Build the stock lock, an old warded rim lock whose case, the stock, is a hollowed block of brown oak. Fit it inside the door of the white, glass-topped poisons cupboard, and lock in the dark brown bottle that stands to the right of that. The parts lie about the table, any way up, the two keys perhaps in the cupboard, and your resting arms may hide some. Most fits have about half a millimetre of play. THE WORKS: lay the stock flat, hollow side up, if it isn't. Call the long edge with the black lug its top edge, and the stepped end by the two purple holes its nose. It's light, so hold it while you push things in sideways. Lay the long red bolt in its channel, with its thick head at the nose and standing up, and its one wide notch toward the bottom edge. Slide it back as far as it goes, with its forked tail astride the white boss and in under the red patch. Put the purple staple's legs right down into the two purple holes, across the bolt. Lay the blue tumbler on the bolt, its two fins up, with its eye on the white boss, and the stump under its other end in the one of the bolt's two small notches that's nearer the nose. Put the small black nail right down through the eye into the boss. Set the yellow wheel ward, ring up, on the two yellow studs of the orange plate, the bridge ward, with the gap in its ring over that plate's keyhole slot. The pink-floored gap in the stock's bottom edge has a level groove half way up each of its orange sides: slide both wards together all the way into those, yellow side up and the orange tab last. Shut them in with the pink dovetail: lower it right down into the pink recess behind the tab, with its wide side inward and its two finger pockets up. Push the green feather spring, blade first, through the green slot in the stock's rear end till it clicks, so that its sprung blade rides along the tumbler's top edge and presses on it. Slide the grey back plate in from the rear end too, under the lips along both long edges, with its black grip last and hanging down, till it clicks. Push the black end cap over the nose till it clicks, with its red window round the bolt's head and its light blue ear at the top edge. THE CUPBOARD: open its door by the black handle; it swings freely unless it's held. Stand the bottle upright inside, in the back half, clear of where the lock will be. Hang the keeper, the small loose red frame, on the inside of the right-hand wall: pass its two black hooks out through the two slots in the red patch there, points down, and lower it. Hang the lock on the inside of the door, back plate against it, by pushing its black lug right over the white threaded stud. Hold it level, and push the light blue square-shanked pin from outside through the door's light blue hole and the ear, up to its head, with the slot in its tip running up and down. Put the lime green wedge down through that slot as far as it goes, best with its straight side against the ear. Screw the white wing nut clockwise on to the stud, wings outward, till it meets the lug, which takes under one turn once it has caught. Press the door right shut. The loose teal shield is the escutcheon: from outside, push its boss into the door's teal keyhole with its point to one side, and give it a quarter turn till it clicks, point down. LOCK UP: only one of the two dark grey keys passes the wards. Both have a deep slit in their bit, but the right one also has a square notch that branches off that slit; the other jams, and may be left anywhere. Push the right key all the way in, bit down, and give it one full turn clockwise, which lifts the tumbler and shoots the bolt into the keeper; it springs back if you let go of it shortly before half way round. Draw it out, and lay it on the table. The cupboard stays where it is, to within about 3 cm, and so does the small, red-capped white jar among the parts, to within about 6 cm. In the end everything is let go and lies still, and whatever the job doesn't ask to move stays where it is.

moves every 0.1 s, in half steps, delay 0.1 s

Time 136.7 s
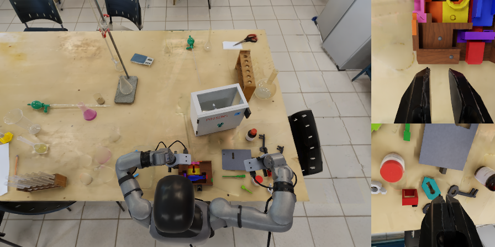C564 R580718307502597526481475595002e570665250 L487741309526597500500500400025e438688298

L500500500500500500529
L500500500500500498510
hold
hold
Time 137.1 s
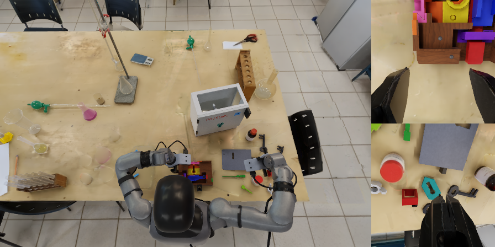C564 R580718307502597526481475595002e570665250 L487741309526597500500500400060e438688298

L506512498
L508524498500498502500
L510536499
L506540498e510512503
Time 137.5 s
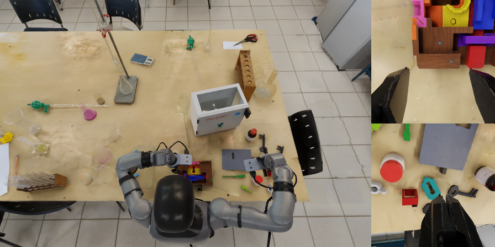C564 R580718307502597526481475595002e570665250 L489743309526596501499501400060e439689298

L504536500e506506502
L506532498
L508522500
L506518498
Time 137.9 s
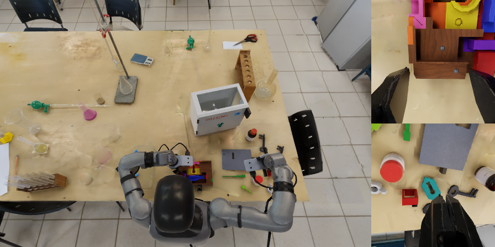C564 R580718307502597526481475595002e570665250 L489748309525597501500501400060e441690299

L500514496
L500510496
L500508498
L498508498
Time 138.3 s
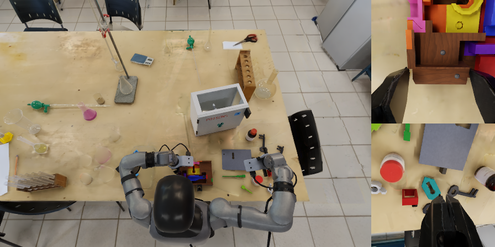C564 R580718307502597526481475595002e570665250 L490749309526597501500501400060e441691299

L498506498
L500506496
L500504498
hold
hold
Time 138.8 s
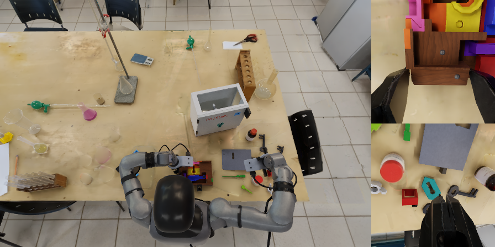C564 R580718307502597526481475595002e570665250 L490750309526597501501501400060e441692299

hold
hold
L500500500500500498481
L500500500500500498481
L500500500500500500488
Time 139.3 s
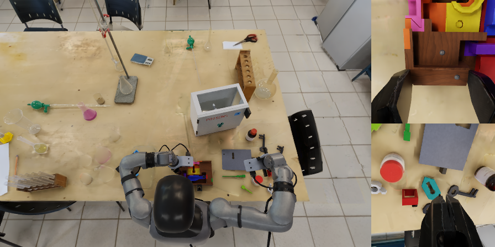C564 R580718307502597526481475595002e570665250 L490750309526597501501500400053e441692299

L500500500500500500489
L500500500500500500489
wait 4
L495498512500506500490
L490494527498510500490
L482496539500514500490
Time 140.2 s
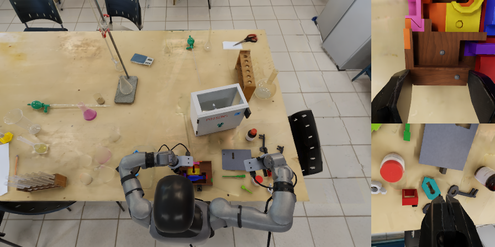C564 R580718307502597526481475595002e570665250 L490750309526596499498499400053e441691298

L479496549504514500490
L474498562508514502490
L470498564508512504490
L471498558508510504490
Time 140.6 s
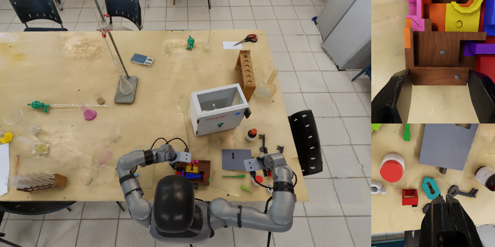C564 R580718307502597526481475595002e570665250 L488750314528596493488496401053e440688298

L471498554508508504490
L475498546508504506490
L476498537508500506490
L482498529506496506490
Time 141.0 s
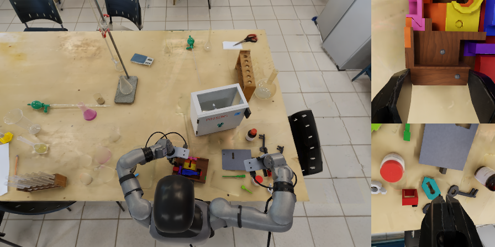C564 R580718307502597526481475595002e570665250 L486750320529595491480497402053e440688298

L483498523506494506490
L485498521506494506490
L485498521508494506490
L485498519508494506490
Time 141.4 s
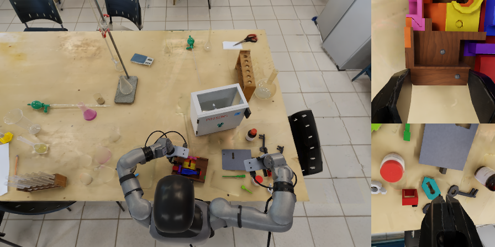C564 R580718307502597526481475595002e570665250 L486750320529595491479497402053e440688298

L485498519506494506490
L485498519506494506490
L485498519506494506490
L485498519506494506490
L485498519506492506490
R491534489489506511526 L485498519506492506490
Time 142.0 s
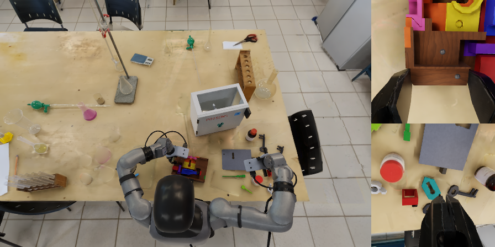C564 R580718307502597526481475595002e570665250 L486750321529595491479497402053e440688298

R483568477477512523526 L485498519506492506490
R474594468470518532515 L485498519506492506490
R474596466470520532500 L485498519506494506490
R480596465472522528500 L485498519506494506490
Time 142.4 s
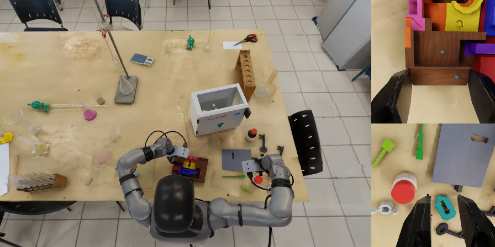C564 R576729303491599513489486598026e571668255 L486750321529595491479497402053e440688298

R484596465473522526500 L485498519506492506490
R493572476483516515500 L485498519506492506490
R493546488492508508500 L485498519506492506490
R500522496 L485498519506492506490
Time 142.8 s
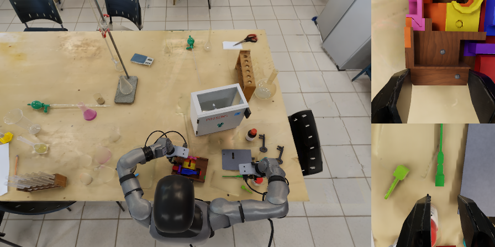C564 R573744298478598501500499600026e573673261 L486750321529595491479497402053e440688298

R500512496 L485498519506492506490
R502506496 L485498519506492506490
R502504494 L485498519506492506490
R502504494 L485498519506492506490
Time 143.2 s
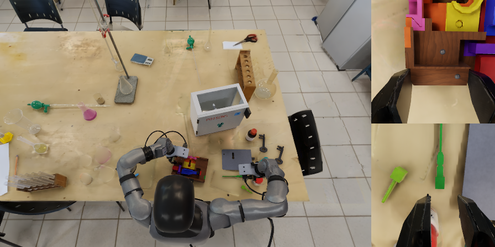C564 R573746298478598501501499600026e573674261 L486750321529595491479497402053e440688298

R500504496 L485498519506494506490
R500502496 L485498519506492506490
L485498519506492506490
L485498519506492506490
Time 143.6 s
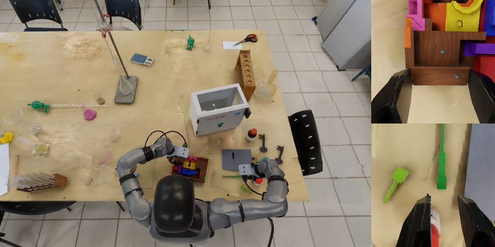C564 R573746298478597501501500600026e573674261 L486750321529595491479497402053e440688298

L485498519506492506490
R498514500 L485498519506492506490
R494526500498500502500 L485498519506494506490
R492536500 L485498519506494506490
R496536502 L485498519506492506490
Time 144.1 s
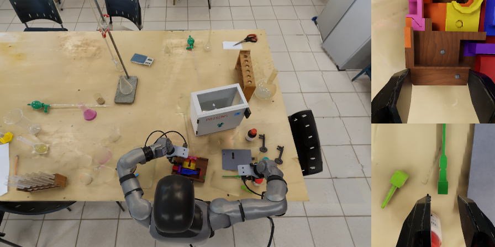C564 R572749297476597500501500600026e573675262 L486750321529595491479497402053e440688298

R496532502 L485498519508492506490
R498528500 L485498519508492506490
R500522500 L485498519506492506490
R500516498 L485498519506492504490
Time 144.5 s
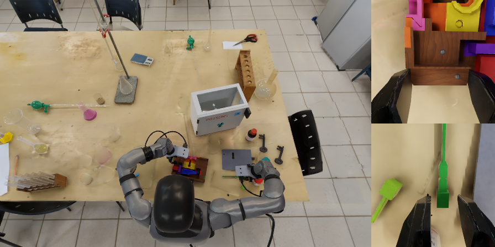C564 R571755298476597500501500600026e573678265 L486750321528595491479497402053e440688298

R502508500 L485498519506492504490
R502504498 L485498519506492504490
L487498517506494504490
L487498517506494504490
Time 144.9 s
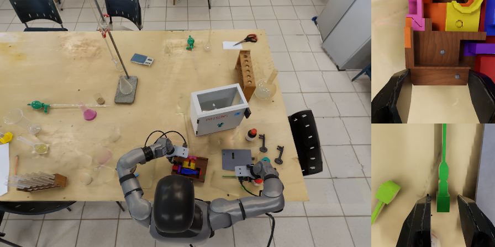C564 R571756298476597500502500600026e573679265 L485750321528596492479497402053e440688298

L491498515504496504490
L491498513504496504490
L491498513504496504490
L494498508
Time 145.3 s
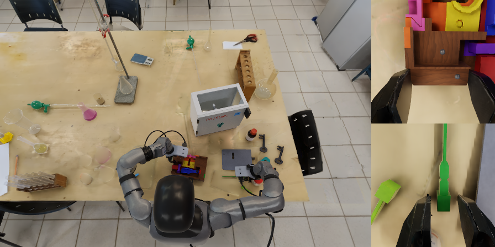C564 R571756298477597500501500600026e573679265 L485750322528596492481498402053e440688298

L494498508
L494498506
L496498506
L496498506
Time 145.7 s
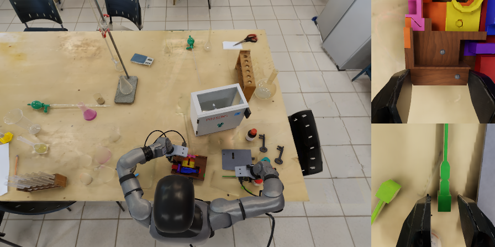C564 R571756298477597500501500600026e573679265 L484750322527596493481498402053e440687298

R500500500500500500473 L498498506
R500500500500500500473 L498498504
R500500500500500500486 L498498504
R500500500500500500489 L500498504
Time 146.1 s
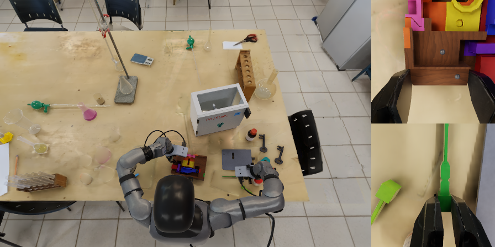C564 R571756298477597500501500600011e573679265 L484750322527596493482498402053e440687298

R500500500500500500489 L500498504
R500500500500500500489 L500498504
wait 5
R500494500
R500490500
R500472502
R502454504
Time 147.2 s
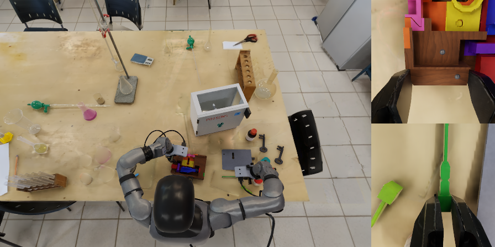C564 R571755297477597499501501600011e573678264 L484750323526596494482499402053e440687298

R463458490502512504490
R424472475502524506490
R397500460500530506490
R391520458500530504490
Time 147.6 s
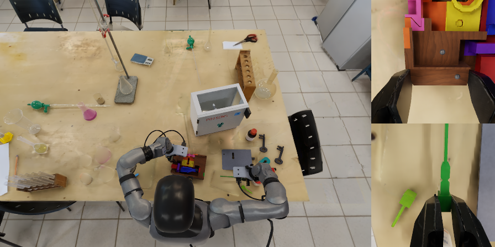C564 R564750294476597502510501600011e573673260 L484750323526596494482499402053e440687298

R414522471500522502490
R441514480498514500490
R469506492
R480502497
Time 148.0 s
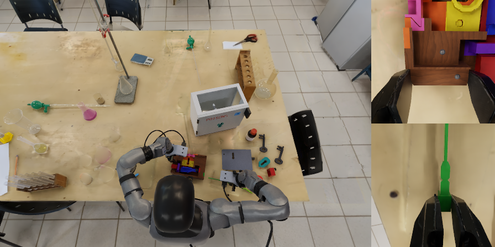C564 R551753289476597505522501598011e572672259 L484750323526596494482499402053e440687298

R490498503
R492498504
R494498504
R494498504
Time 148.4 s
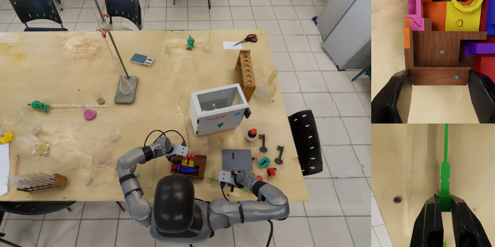C564 R550753289476597505523501597011e573672259 L484750323526596494482499402053e440687298

R494498504
R494498504
R496498502
hold
hold
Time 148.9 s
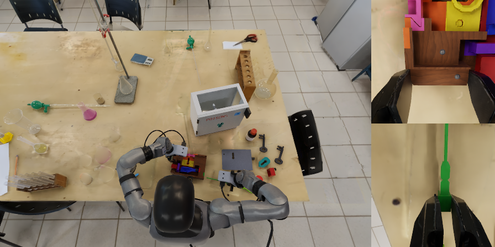C564 R549753290476597505522500597011e573672259 L484750323526596494482499402053e440687298

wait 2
R498500506500498500490
R495500514500496502490
R493500518500494502490
R495500522
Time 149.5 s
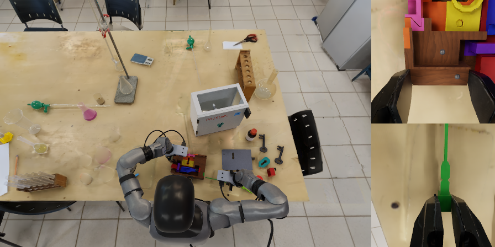C564 R548753291474597505520501598011e573673260 L484750323526596494482499402053e440687298

R493500518502496502490
R493500518
R487500513
R483498509
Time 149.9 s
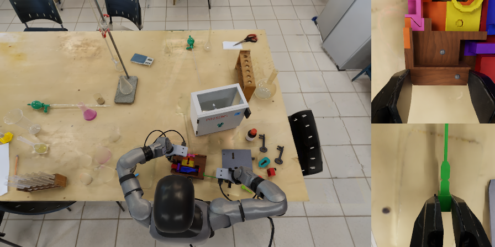C564 R546753294473596505518500598011e573674262 L484750323526596494482499402053e440687298

R480498507
R478500505
R476500505
R478498505
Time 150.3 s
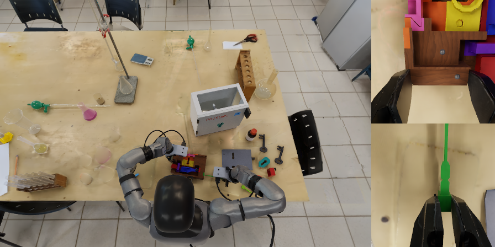C564 R543753295473596505518500598011e572675264 L484750323526596494482499402053e440687298

R478498505
R478498505
R476500505
R478500505
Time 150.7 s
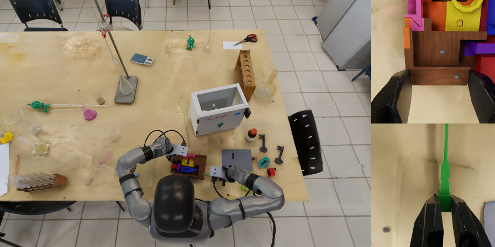C564 R540753296473596505518500598011e572677267 L484750323526596494482499402053e440687298

R476500505
R478498507
R478498507
R478498505
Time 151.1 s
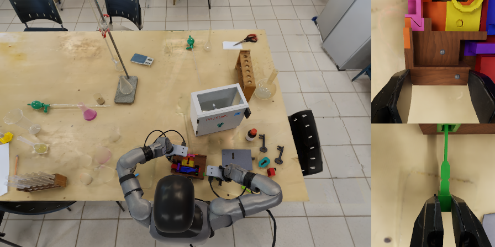C564 R536753296473596505518500598011e571678269 L484750323526596494482499402053e440687298

R478498505
R478498505
R476498507
R476498505
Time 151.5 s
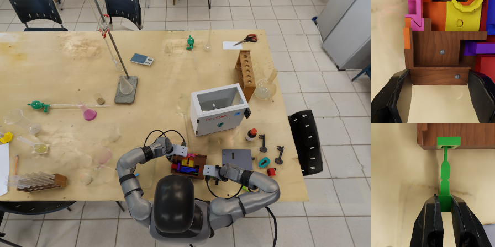C564 R532753297473596504519501598011e570680272 L484750323526596494482499402053e440687298

R476498505
R478498505
R476498507
R476498505
